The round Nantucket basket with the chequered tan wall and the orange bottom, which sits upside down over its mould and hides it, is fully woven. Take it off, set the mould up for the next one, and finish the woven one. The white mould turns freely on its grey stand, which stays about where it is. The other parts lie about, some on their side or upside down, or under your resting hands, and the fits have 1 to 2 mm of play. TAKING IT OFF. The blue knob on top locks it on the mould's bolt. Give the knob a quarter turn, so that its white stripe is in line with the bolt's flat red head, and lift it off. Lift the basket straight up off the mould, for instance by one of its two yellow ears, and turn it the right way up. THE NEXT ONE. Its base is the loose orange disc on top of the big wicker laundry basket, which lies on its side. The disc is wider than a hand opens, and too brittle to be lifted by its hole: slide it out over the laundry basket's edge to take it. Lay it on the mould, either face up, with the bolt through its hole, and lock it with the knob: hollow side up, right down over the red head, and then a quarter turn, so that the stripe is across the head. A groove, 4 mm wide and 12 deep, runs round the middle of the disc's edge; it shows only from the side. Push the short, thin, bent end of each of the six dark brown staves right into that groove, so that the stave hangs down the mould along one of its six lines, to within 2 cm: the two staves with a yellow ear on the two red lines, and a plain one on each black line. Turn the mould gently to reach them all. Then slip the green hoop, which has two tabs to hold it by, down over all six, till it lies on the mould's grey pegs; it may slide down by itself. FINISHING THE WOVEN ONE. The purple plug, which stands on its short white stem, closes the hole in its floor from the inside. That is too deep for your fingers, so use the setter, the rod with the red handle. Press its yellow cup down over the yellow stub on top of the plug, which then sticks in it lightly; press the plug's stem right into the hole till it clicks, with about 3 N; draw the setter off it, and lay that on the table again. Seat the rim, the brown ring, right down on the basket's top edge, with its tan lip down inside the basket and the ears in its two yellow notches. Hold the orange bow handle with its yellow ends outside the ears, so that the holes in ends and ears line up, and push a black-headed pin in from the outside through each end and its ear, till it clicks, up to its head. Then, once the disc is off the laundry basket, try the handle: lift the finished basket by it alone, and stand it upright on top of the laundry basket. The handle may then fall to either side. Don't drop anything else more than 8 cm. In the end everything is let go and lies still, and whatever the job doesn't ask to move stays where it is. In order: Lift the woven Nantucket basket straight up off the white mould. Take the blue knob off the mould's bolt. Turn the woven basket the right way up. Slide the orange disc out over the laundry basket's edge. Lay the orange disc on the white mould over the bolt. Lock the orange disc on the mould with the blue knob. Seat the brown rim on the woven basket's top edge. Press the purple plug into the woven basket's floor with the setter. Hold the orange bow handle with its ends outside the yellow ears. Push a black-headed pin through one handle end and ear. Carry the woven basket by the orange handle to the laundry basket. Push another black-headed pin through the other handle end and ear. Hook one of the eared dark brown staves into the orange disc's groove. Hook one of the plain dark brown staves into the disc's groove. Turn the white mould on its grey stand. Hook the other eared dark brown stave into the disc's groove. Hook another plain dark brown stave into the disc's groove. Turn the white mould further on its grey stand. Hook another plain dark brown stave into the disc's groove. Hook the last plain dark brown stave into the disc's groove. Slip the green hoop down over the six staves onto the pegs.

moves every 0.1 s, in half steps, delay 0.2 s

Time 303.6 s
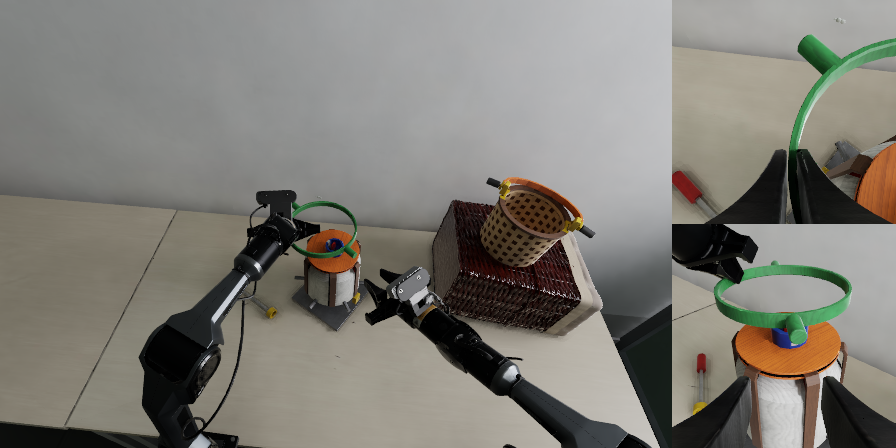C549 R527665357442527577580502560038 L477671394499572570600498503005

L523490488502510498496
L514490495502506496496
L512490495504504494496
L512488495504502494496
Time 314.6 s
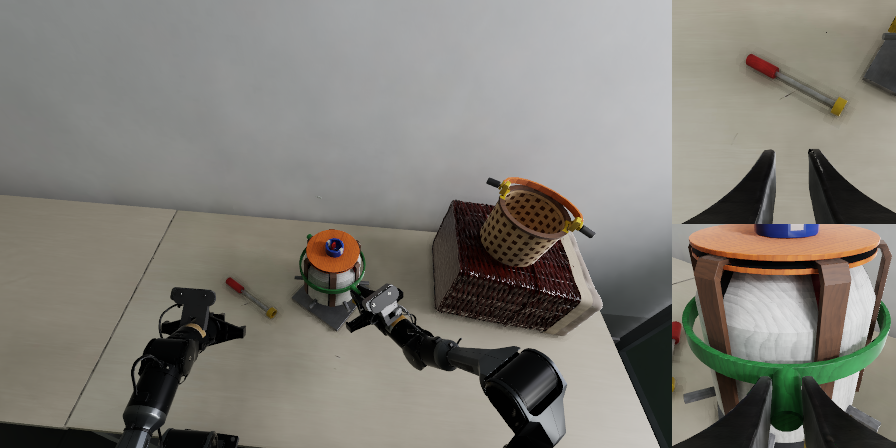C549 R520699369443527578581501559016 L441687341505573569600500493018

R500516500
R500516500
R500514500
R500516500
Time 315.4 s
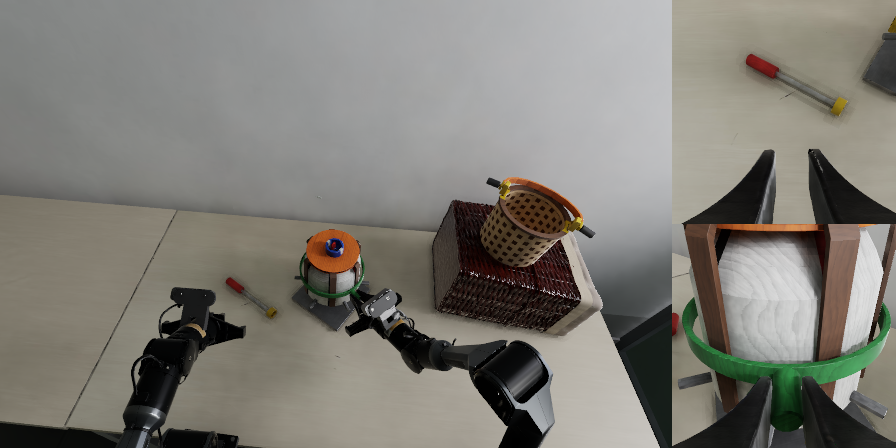C549 R520704369443527578581501559016 L441687341505573569600500493018

R502514500
R502514500
R502516502
R500516502
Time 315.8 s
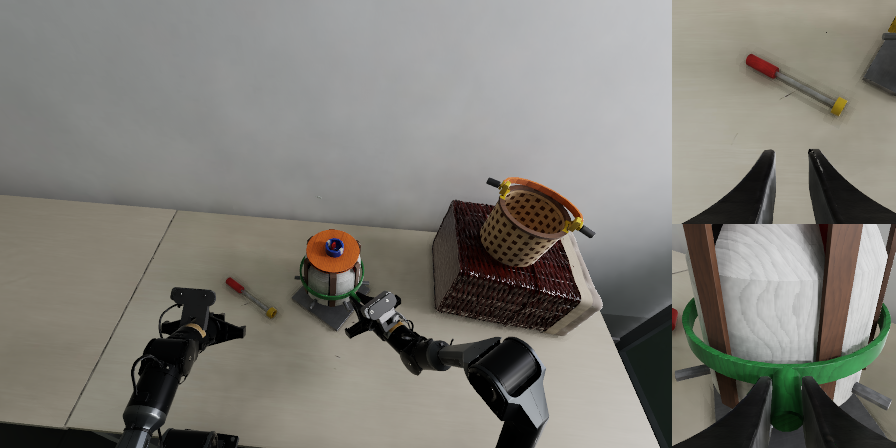C549 R520707368443527578581501559016 L441687341505573569600500493018

R500516500
R500516500
R502512500
R502510500
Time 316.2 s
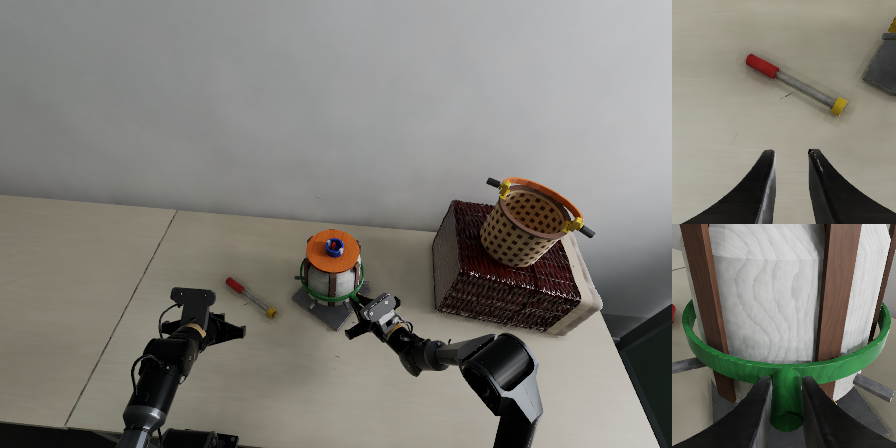C549 R520710369443526578581501559016 L441687341505573569600500493018

R502508500
R500506498
R500504498
hold
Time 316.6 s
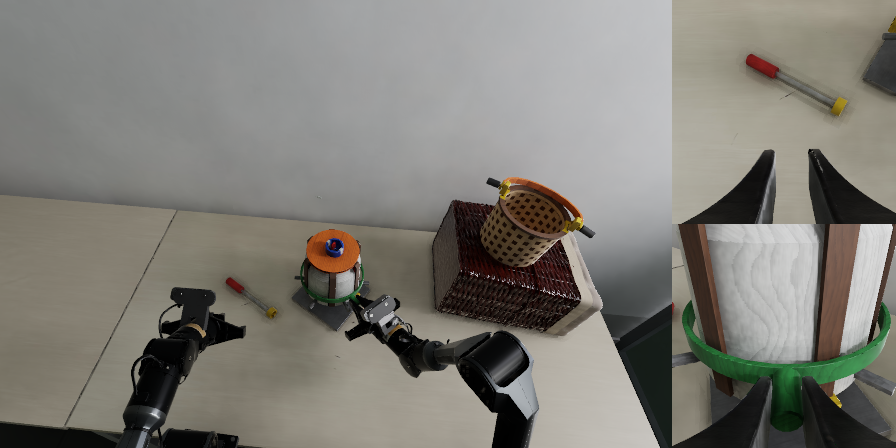C549 R520711369443526578581501559016 L441687341505573569600500493018

hold
hold
R500500500500500500514
R500500500500500500514
R500500500500500500510
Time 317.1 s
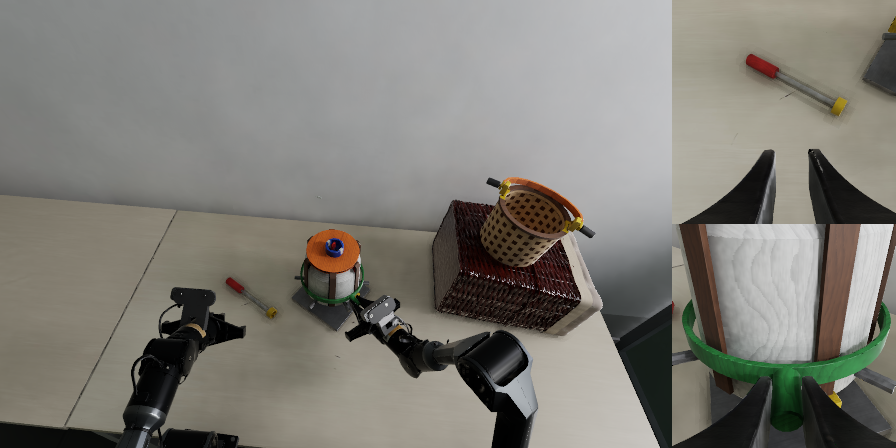C549 R520711369443526578581501559017 L441687341505573569600500493018

hold
R506500494
R509498487
R520492472
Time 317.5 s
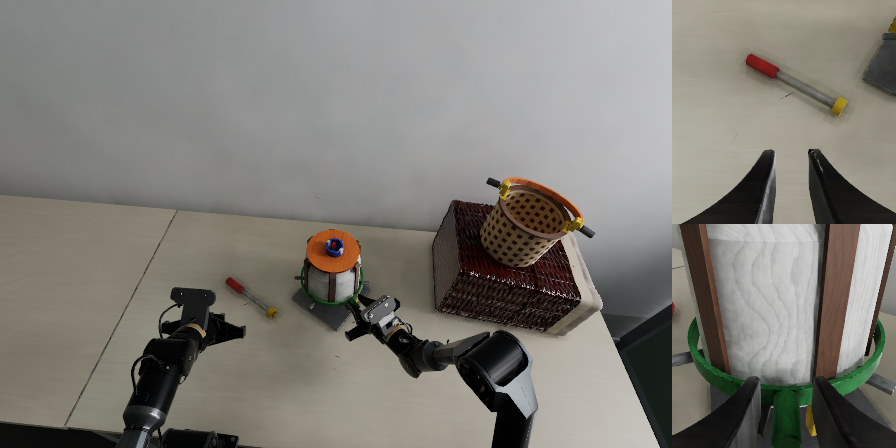C549 R520711369443526578581501559028 L441687341505573569600500493018

R529480460
R534462453
R534450453
R533436457
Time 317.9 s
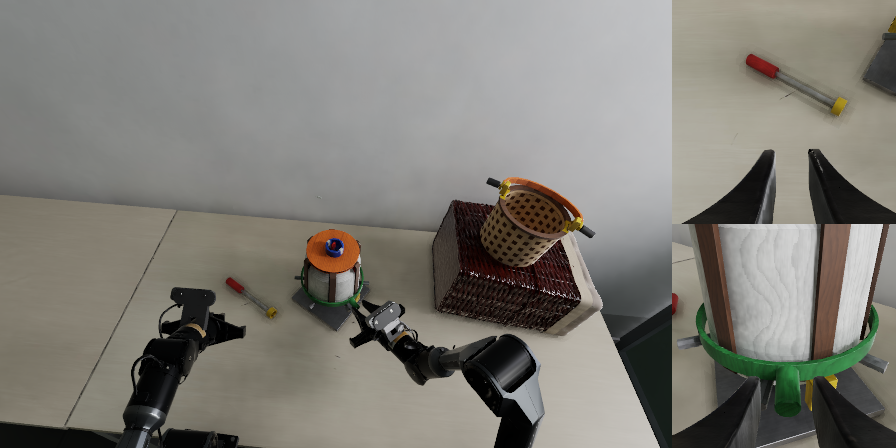C549 R523711363443528577581501559028 L441687341505573569600500493018

R531434457
R525450466
R518466472
R509484483
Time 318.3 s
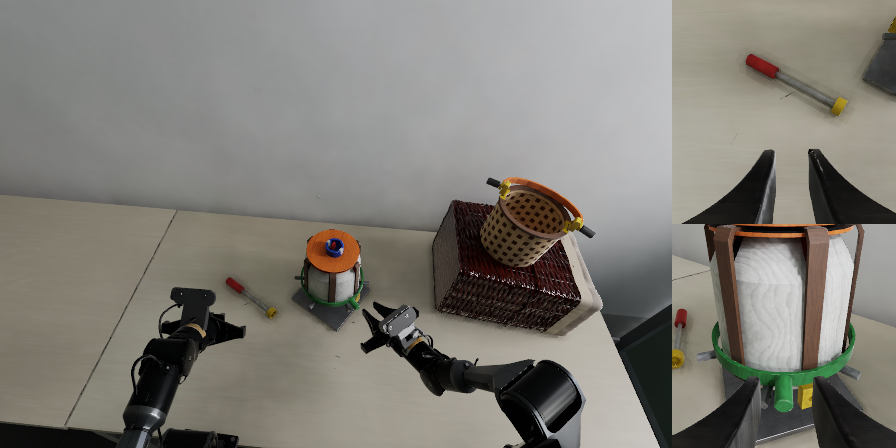C549 R529700357443525579581501558028 L441687341505573569600500493018

R503494490
R502500494
R500500496
hold
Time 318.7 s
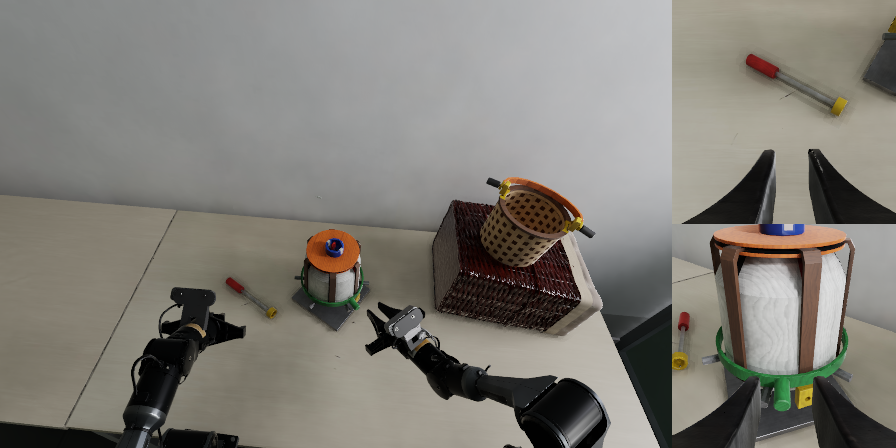C549 R531697355444525579581500558028 L441687341505573569600500493018

hold
hold
hold
hold
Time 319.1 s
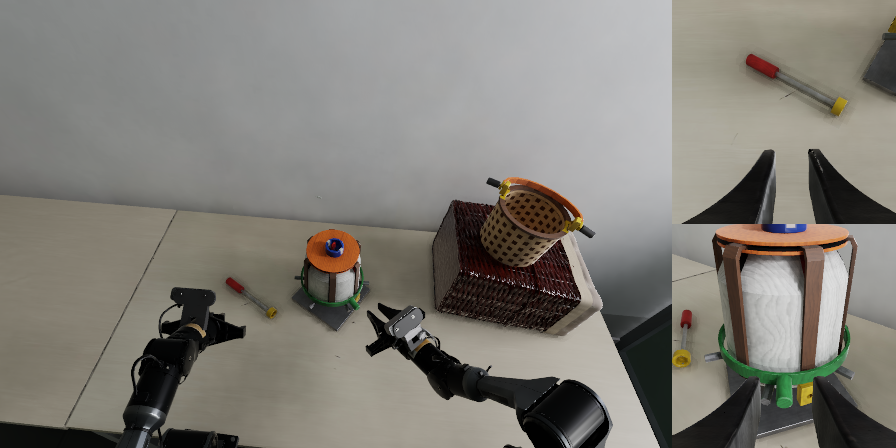C549 R530697354443526578581501559028 L441687341505573569600500493018

hold
hold
hold
hold
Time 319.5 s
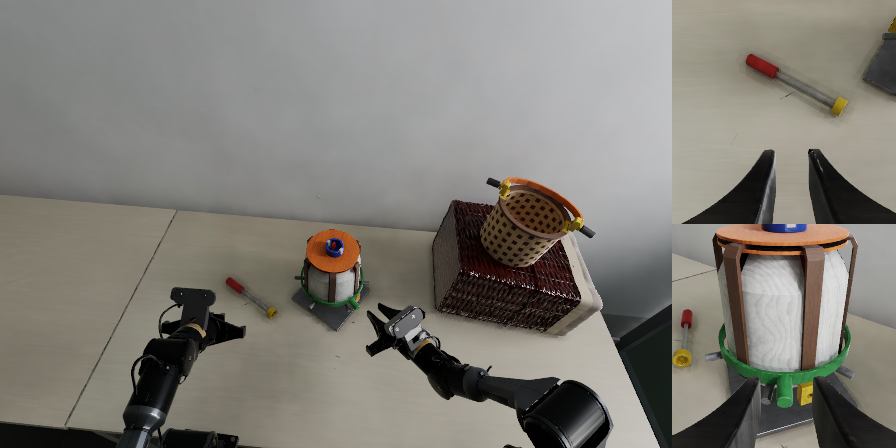C549 R531697354443526578581501559028 L441687341505573569600500493018

hold
hold
hold
hold
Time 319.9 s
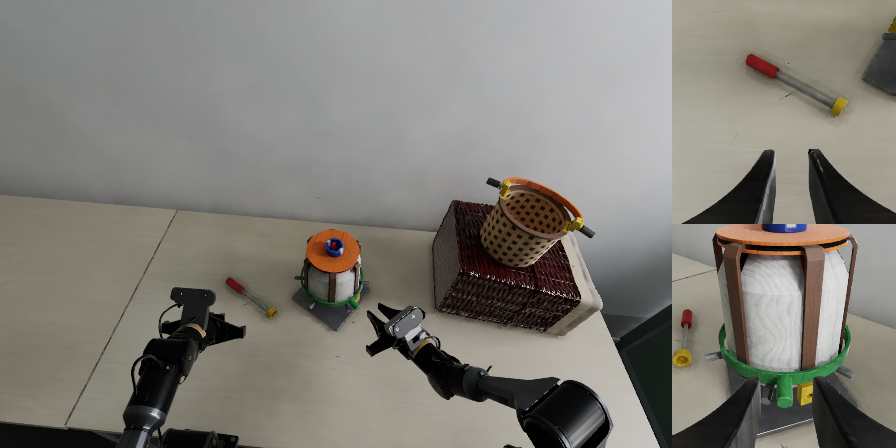C549 R531697354443526578581501559028 L441687341505573569600500493018

hold
hold
hold
hold
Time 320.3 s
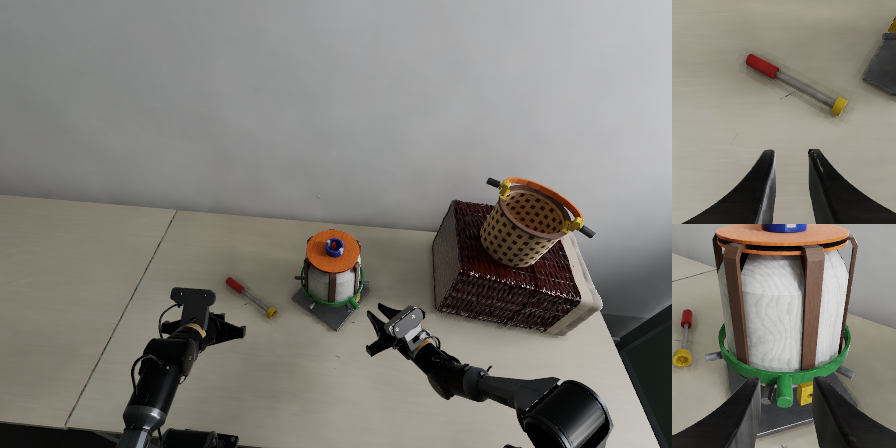C549 R531697354443526578581501559028 L441687341505573569600500493018

done
